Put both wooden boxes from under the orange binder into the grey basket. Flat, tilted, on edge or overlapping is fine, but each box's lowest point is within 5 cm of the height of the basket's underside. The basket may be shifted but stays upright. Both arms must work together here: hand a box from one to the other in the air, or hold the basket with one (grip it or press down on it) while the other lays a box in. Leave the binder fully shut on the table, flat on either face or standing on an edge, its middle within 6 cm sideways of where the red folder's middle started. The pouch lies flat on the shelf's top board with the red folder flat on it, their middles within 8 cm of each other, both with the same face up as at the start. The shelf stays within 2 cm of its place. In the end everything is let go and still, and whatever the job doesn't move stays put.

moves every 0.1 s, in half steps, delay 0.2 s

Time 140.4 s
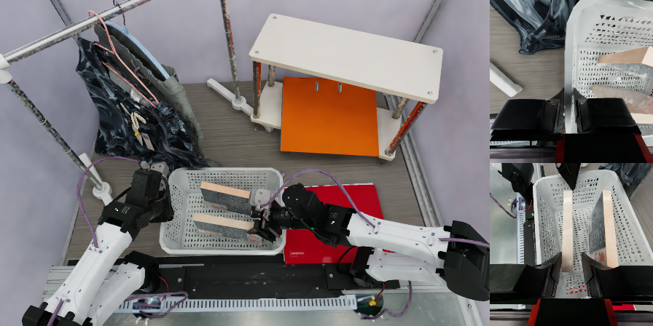C559 R490706321413545518520500598042 L434715335512584552599488498016

R525444495
R532430492
R534414484501500494506 L500500500500500500514
R534420475501500485506
R537450465503500470500 L500500500500500500520
R539476462504502459500 L507498504501498494509
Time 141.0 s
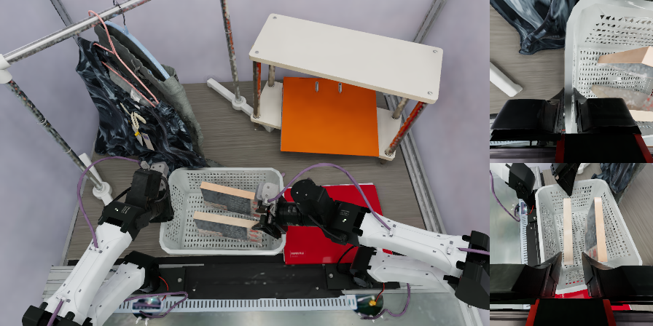C559 R493697321412544521523500597045 L434715335511585552599489498022

R544500456506506447500 L512498504502498492524
R551512460509510441500 L512498504502498492519
R559518462514512437500 L512498504502498492532
R569518465516516438500 L512498504500498491519
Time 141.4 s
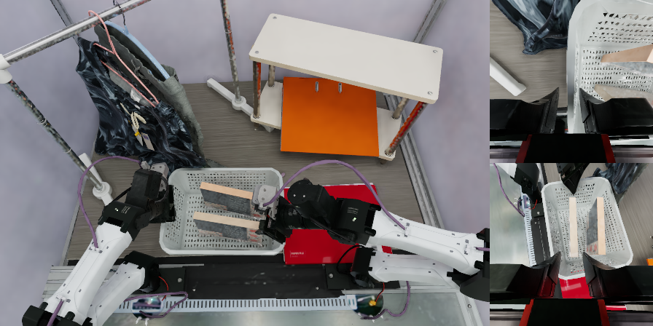C559 R496692315419555521522494597047 L433715334509585552600491497047

R578516469519518440500 L509472491500498491514
R582514470523520442500 L507446479502498492500
R588514473526520444500 L506420467502498492500
R591514474531520444500 L505404462503498490500
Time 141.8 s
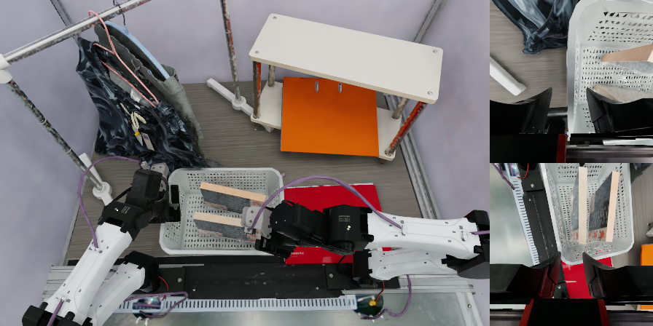C559 R501696307437573527520482596047 L433715334509586551600492497071

R594518483534522446500 L501408455499496493500
R594520487538522448500 L497418451494494494500
R592528498542522452500 L500448459491494495500
R588530502544520456500 L499472472494492494500
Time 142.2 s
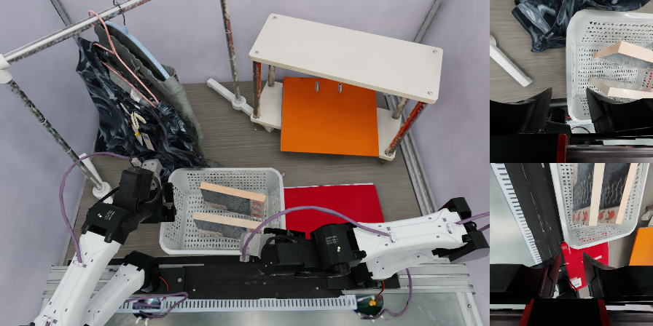C559 R510702300459583538516466593047 L433701329511583555599490495071

R584536509547518460500 L501492482494492494500
R587548515551516457500 L503496490497494494500
R591556522553516456500 L505492496499494493500
R585552523554514459500 L507490499501494494500
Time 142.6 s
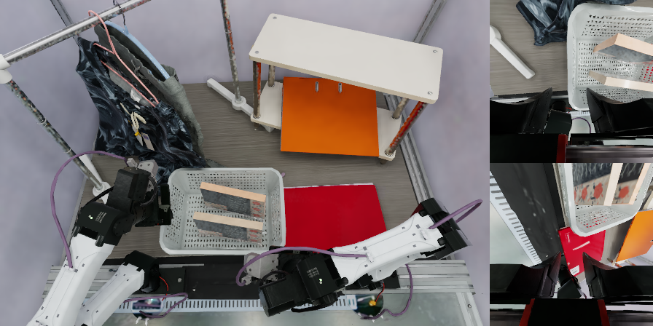C559 R519710297477582552513449585047 L432697325510585552599491496071

R565526524545510472500 L509490500502496492500
R556518523539506478500 L508490502502494492500
R547510523535504482500 L508490502502494492500
R548512524536502481500 L508488502502496492500
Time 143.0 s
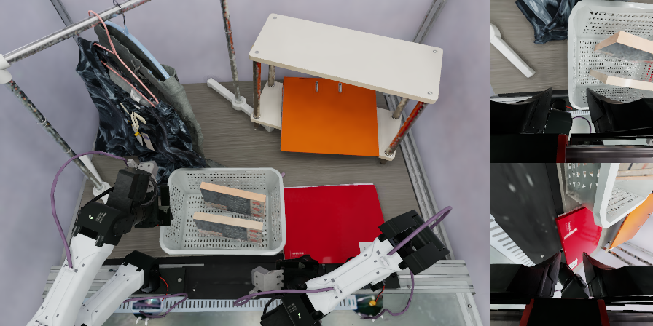C559 R528722297495574567507433574047 L432697325510585551600491496071

R540506522530500482500 L508488502502496492500
R528502520523498487500 L508490502502494492500
R517498518517498493500 L508488502504496493500
R514498517517496493500 L508488502504496493500
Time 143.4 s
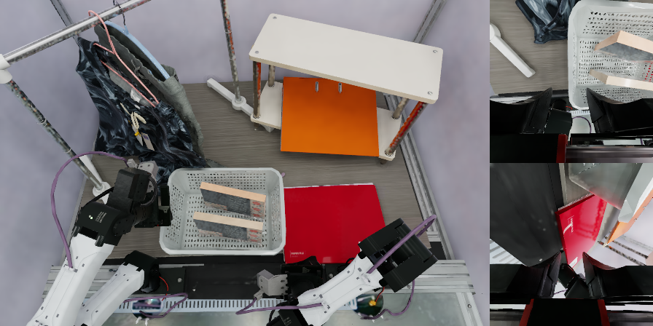C559 R532727298501567574505426567047 L432697325510585551600491496071

R516498518516496491500 L508488502504494493500
R516498518516496491500 L508490502502494492500
R516496518516494491500 L508490502502494492500
R516496518516494491500 L507490504502494492500
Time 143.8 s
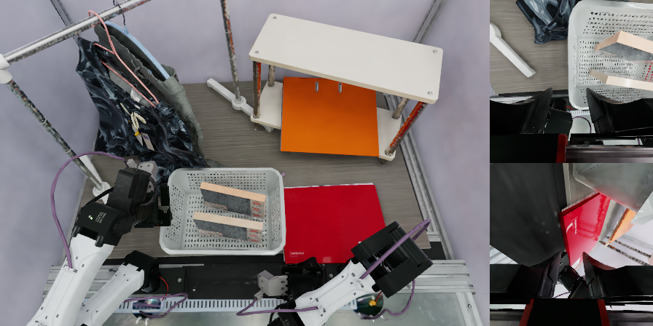C559 R533730298501567574506426567047 L432697325510585551600491496071

R516490518516494491500 L508490502502496492500
R516484518515494490500 L510490503502496492500
R516480518514494492500 L510490503502496492500
R517476518515494490500 L510490503502496492500
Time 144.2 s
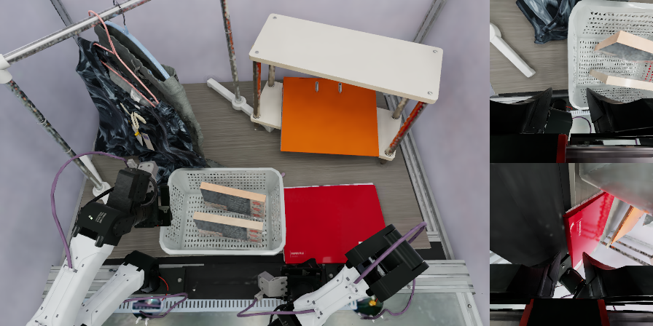C559 R533733298501566575506425566047 L432697325510585551600491496071

R517476518515494490500 L510490503502496492500
R517474518515494490500 L510490503502496492500
R517474518515494490500 L508490502502496492500
R517474518516494488500 L508490502502496492500
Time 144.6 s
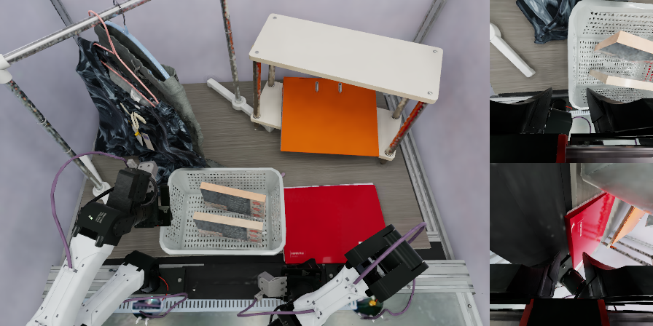C559 R533734298501567575506426566047 L432697325510585551600491497071

R517474518516494488500 L506492501503498495500
R517474518516494488500 L506494501
R517474518516494488500 L506494501
R517474518516494488500 L504494502
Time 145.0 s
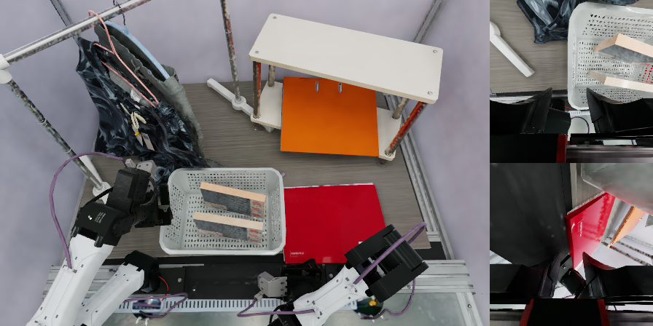C559 R532734298501567574507426567047 L432697325510585552599489499071

R517474518516494488500 L504494500
R520476518513496489500 L504494502
R518480517510498490500 L506494501
R516484513507500490500 L504494502
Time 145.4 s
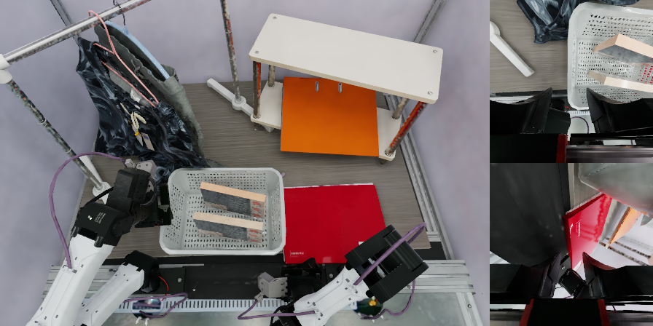C559 R532733298500565576505424565047 L432697325510585552599489499071

R515484510507500492500 L504494500
R513484509507500492500 L504494502
R513484509507500492500 L504494500
R513486509507500492500 L504494502
R513486509507500492500 L504494502
R513486509507500492500 L504494502
R513486509507500492500 L504494502
R514486508505500491500 L504494500
R512488507504500493500 L504494502
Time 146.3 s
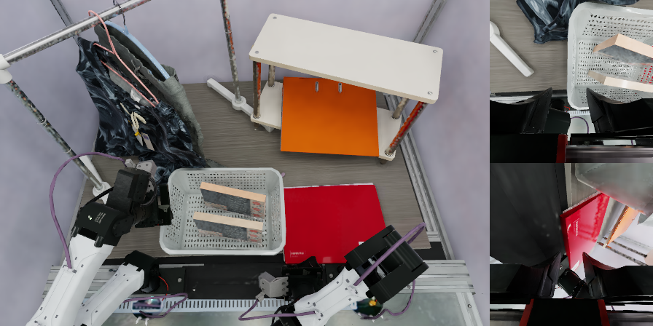C559 R533732299500563578504423563047 L432697325510585552599489499071

R509492505503500495500 L504494500
R507494504 L504494502
R505494503 L504494500
R505494503 L504494502
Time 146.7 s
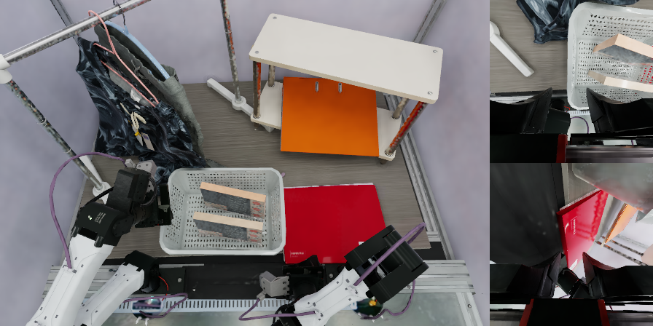C559 R534731300501562578502422562047 L432697325510585552599489499071

R505496503 L504494502
R504496502 L504494502
R504496502 L504494500
R504496502 L506494501
R504496502 L504494502
R504496502 L504494502
R504496502 L504494502
R504496502 L504494502
L504494502
L504494502
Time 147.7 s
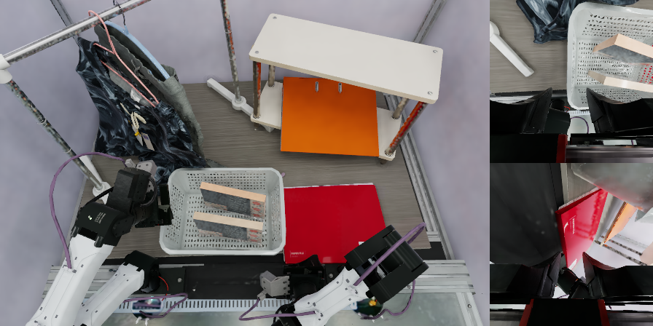C559 R534731300502562579501421561047 L432697325510585552599489499071

L504494502
R501512507 L504494502
R500524513 L504494502
R498526524 L504494500
R491526529 L504494500
R487522536 L504496500
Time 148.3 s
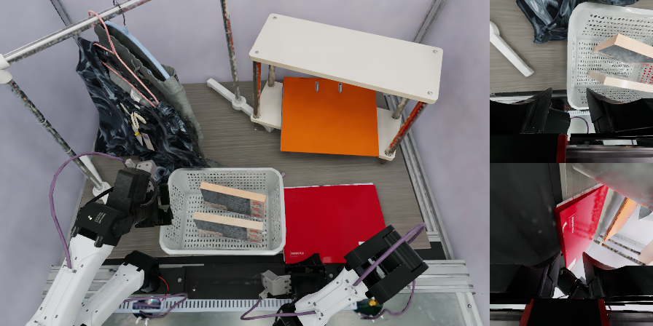C559 R536732302502560580500420560047 L432697325510585552599489499071

R484518537495498504500 L504496502
R482520529494496506500 L504496502
R479522518496496507500 L504496502
R479526514496494507500 L504496502
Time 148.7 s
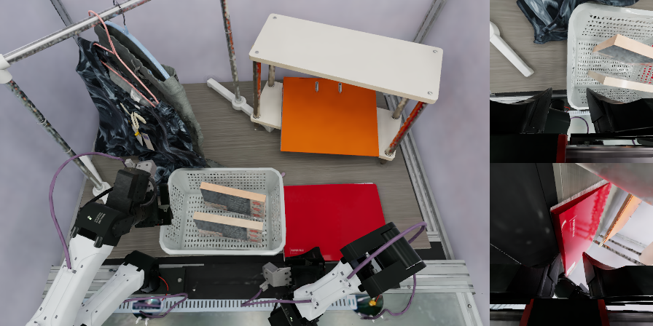C559 R537734307505560580500420560047 L432696325510585552599489499071

R480528512496496507500 L504496502
R483530518497498505500 L504498502
R482534516493500508500 L504498500
R483534511491502509500
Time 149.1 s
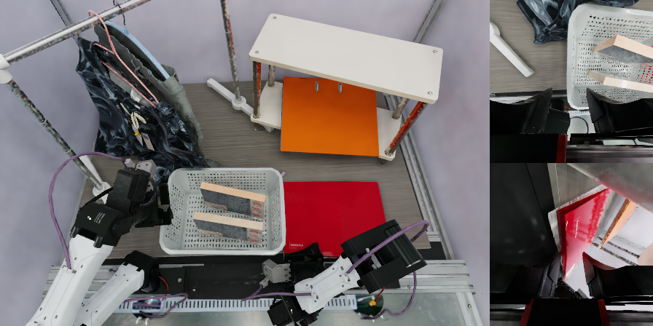C559 R537735310504559581498419559047 L432696325510585552599489499071

R481534506490502510500
R480536503486502513500
R479538505486504513500
R479540500485504515500
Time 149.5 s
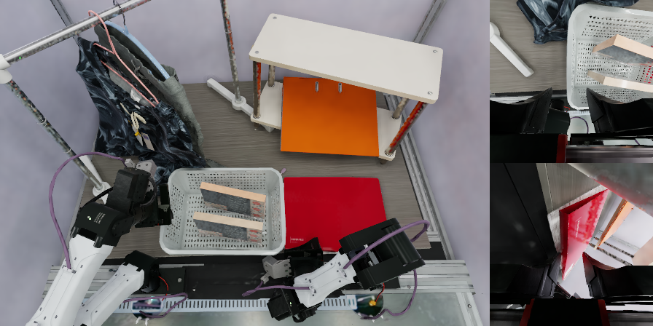C559 R538735314504556583494417556047 L432696325510585552599489499071

R477538492483506518500
R476538485483506518500
R477538483482506520500
R477540479482506520460
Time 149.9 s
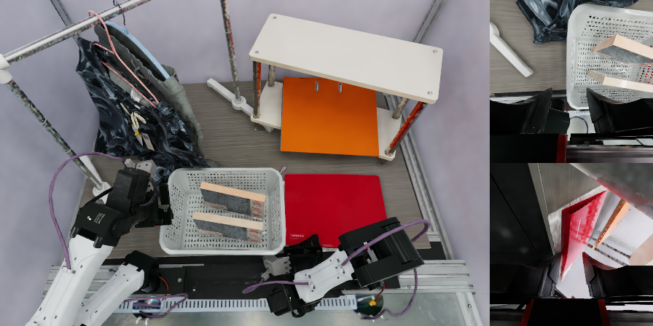C559 R538735316505555584491417555047 L432696325511584553599488499071

R476544473482506520460
R477538476483506518464
R487528482487506511493
R485530481486508513495
